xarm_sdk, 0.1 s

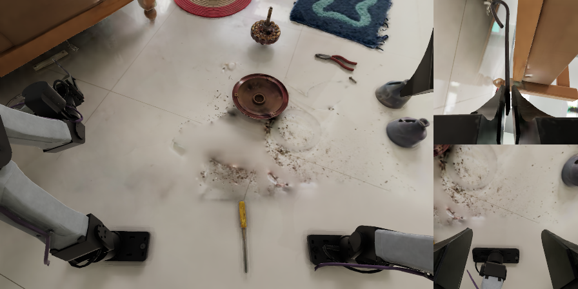R 276 -353 306, 47 1 -88, 1 -100 -1, 87. L 471 510 110, 80 57 -17, 12 12 98, 8. Camera 42 23 580, 40 2 -91, 2 -100 -1
right.set_servo_cartesian([276.4, -353.4, 305.7, -179.5, -28.0, 0.2])
right.set_gripper_position(850)
left.set_servo_cartesian([471.2, 510.2, 109.6, 99.8, 1.7, 125.6])
left.set_gripper_position(77)

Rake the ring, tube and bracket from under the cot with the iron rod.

right.set_servo_cartesian([276.3, -353.4, 305.8, -179.5, -28.0, 0.2])
left.set_servo_cartesian([477.7, 518.8, 119.3, 97.2, 2.1, 125.5])
left.set_gripper_position(0)
